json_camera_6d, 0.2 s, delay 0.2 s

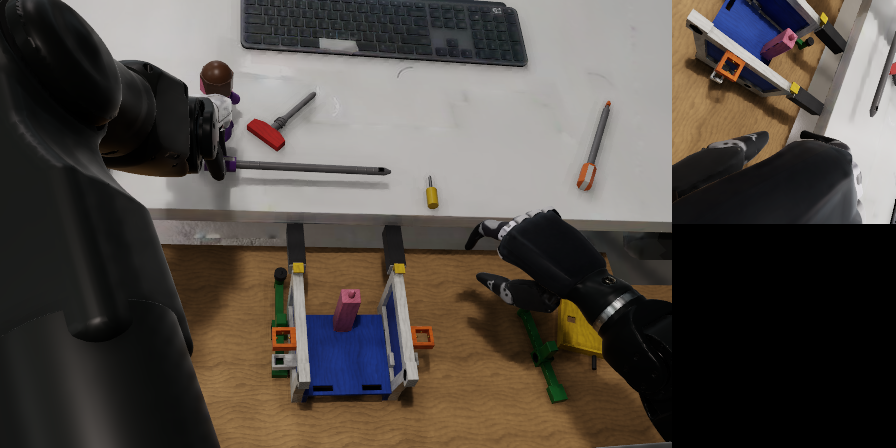R 155 42 824, -66 19 73, -35 -93 -8, 29, tips -22 91 167, -23 139 175, -27 102 120, -46 104 116, -64 103 111. L -131 -70 853, 10 56 82, -10 -82 57, 16, tips -5 95 163, -4 134 173, 7 99 121, 26 105 118, 44 109 116. Camera 713, 14 -57 -81
{"right": {"position": [0.155, 0.042, 0.824], "rotation": [-0.663, 0.309, -0.682, -0.353, -0.932, -0.080], "gripper": 0.029, "thumb": [-0.022, 0.091, 0.167], "index": [-0.023, 0.139, 0.175], "middle": [-0.027, 0.102, 0.120], "ring": [-0.046, 0.104, 0.116], "little": [-0.064, 0.103, 0.111]}, "left": {"position": [-0.131, -0.070, 0.853], "rotation": [-0.990, 0.141, 0.025, -0.102, -0.816, 0.569], "gripper": 0.016, "thumb": [-0.005, 0.095, 0.163], "index": [-0.004, 0.134, 0.173], "middle": [0.007, 0.099, 0.121], "ring": [0.026, 0.105, 0.118], "little": [0.044, 0.109, 0.116]}}

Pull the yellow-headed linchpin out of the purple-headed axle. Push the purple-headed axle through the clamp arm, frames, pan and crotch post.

{"right": {"position": [0.152, 0.065, 0.817], "rotation": [-0.562, 0.070, -0.824, -0.236, -0.969, 0.079], "gripper": 0.035, "thumb": [-0.022, 0.091, 0.167], "index": [-0.023, 0.139, 0.175], "middle": [-0.027, 0.102, 0.120], "ring": [-0.046, 0.104, 0.116], "little": [-0.064, 0.103, 0.111]}, "left": {"position": [-0.131, -0.070, 0.853], "rotation": [-0.990, 0.141, 0.025, -0.102, -0.816, 0.569], "gripper": 0.000, "thumb": [-0.005, 0.094, 0.163], "index": [-0.004, 0.134, 0.173], "middle": [0.007, 0.099, 0.122], "ring": [0.026, 0.105, 0.118], "little": [0.044, 0.109, 0.116]}}
